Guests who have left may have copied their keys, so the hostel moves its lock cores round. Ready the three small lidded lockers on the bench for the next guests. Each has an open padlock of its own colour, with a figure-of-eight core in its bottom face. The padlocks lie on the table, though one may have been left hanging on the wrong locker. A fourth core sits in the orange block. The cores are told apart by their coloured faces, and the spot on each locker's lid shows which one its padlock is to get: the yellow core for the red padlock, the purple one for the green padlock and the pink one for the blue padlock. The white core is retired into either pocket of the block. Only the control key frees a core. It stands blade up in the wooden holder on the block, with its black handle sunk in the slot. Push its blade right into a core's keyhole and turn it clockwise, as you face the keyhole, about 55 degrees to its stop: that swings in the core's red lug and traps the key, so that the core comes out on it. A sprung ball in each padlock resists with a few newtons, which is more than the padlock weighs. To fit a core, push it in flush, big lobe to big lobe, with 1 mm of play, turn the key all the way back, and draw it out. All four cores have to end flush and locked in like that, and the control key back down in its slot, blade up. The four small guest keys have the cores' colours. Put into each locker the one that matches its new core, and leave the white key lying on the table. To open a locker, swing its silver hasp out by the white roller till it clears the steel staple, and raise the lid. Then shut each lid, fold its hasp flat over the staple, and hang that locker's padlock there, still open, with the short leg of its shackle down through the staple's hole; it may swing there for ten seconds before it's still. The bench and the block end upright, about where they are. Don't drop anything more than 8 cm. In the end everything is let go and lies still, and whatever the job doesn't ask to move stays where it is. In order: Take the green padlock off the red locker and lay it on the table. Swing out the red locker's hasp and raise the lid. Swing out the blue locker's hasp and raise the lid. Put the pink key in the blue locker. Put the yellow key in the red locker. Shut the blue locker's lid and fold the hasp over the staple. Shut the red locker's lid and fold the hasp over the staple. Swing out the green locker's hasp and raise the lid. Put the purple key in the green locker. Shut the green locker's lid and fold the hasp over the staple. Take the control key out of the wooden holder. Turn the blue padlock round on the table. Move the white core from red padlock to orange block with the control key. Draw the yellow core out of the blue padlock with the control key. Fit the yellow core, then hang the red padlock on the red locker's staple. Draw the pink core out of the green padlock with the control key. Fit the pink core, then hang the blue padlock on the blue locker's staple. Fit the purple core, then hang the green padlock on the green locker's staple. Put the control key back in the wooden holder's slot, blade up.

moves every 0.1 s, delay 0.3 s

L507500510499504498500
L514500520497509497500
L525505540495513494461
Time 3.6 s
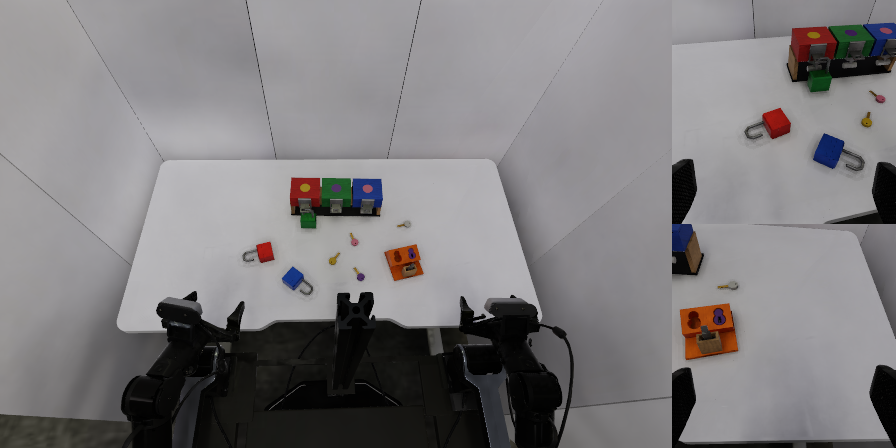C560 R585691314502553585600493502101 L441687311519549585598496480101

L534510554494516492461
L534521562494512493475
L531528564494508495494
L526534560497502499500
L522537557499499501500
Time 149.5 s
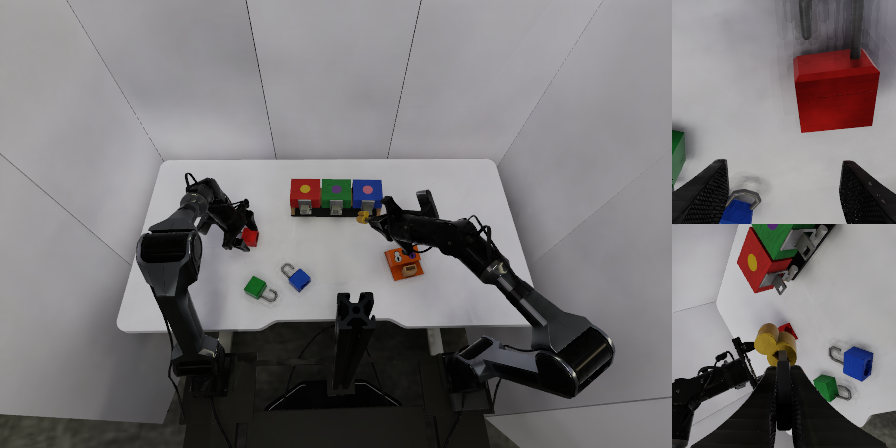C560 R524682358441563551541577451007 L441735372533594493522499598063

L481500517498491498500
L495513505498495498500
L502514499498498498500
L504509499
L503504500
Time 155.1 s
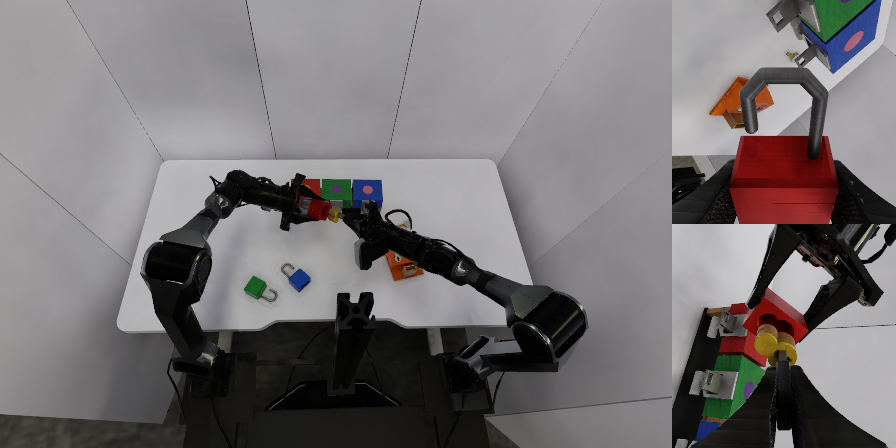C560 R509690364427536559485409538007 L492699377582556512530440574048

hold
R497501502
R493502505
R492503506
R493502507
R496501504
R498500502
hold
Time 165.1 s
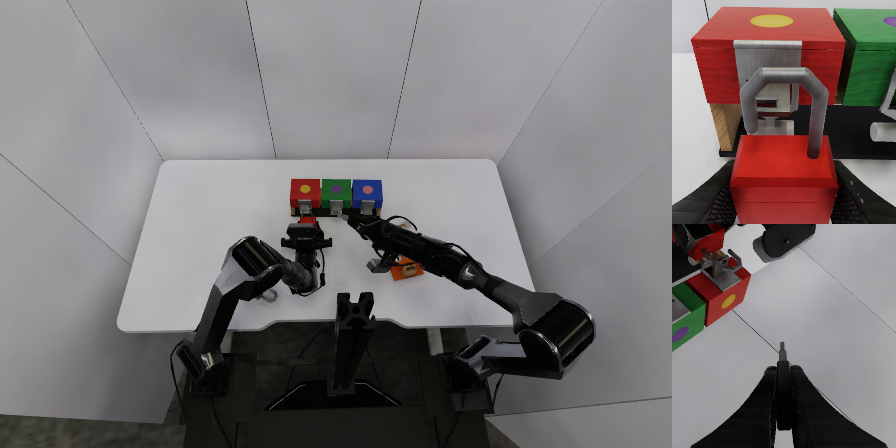C560 R511688362427535558439428467007 L482736388500533594600500500048

L502500518
L500503520
L498506513
L498505507
L498506502
L500506500
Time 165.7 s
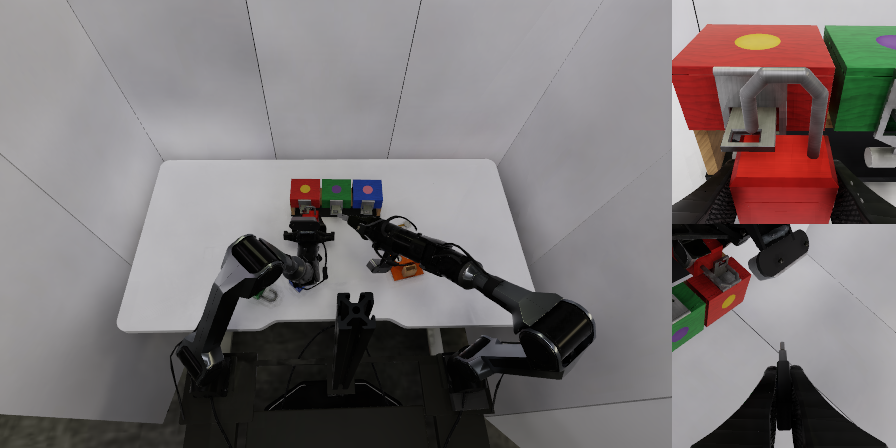C560 R511688362427535558439428467007 L484735393501531595600500499048

L499506500
L499506500
L499508500
L499510500
L500510500
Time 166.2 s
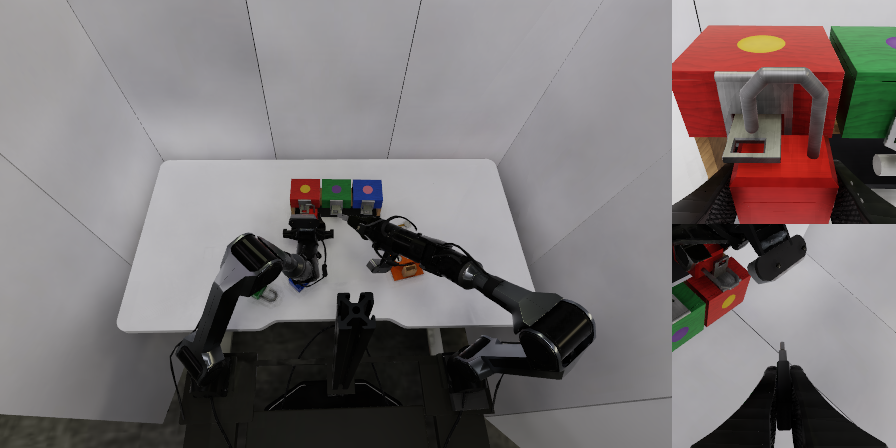C560 R511688362427535558439428467007 L484735394500532595600500499048

L499510500
L499506501
hold
L499497502
L499496502
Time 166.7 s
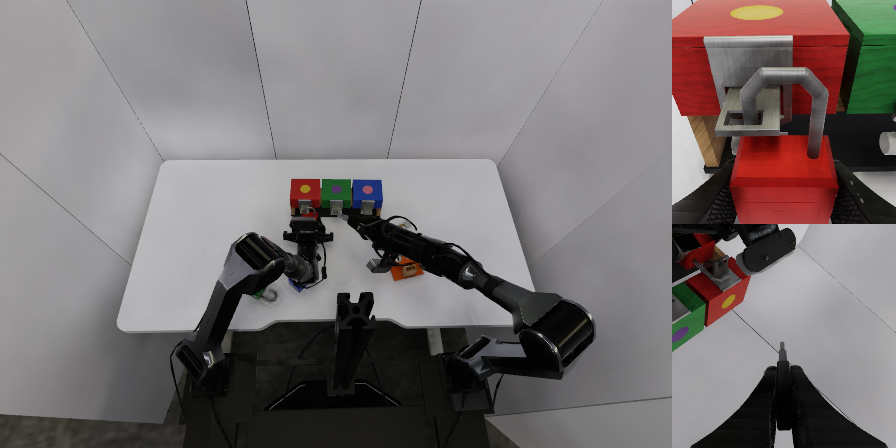C560 R511688362427535558439428467007 L483740394501535594600502499048

L499496501
L499497501
L499498501
hold
hold
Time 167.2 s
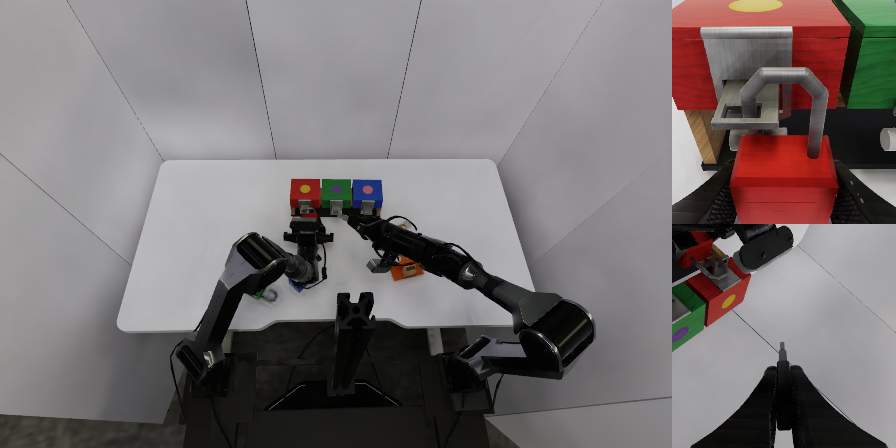C560 R511688362427535558439428467007 L484740394501534594600501499048

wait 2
L499504500
L498509500499500500490
L498512499498500499490
L499513499
L499509499
L500505500
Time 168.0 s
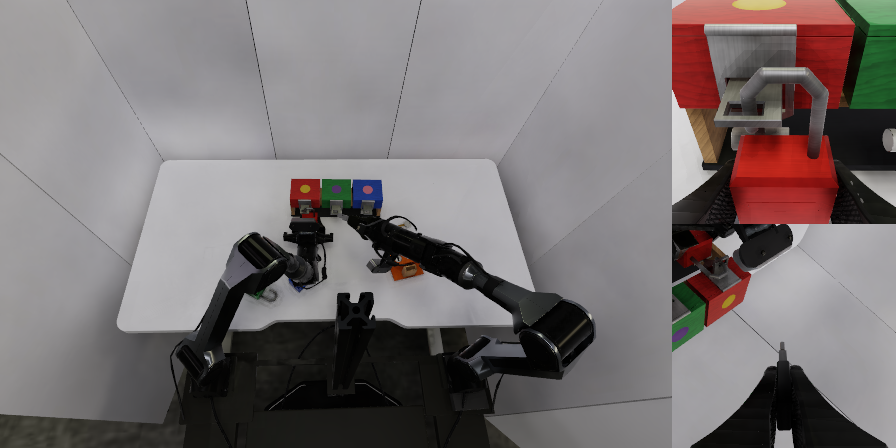C560 R511688362427535558439428467007 L483740394500533594600501499048

hold
hold
L500501499500500500514
L501501499500500500512
L501501499500500500510
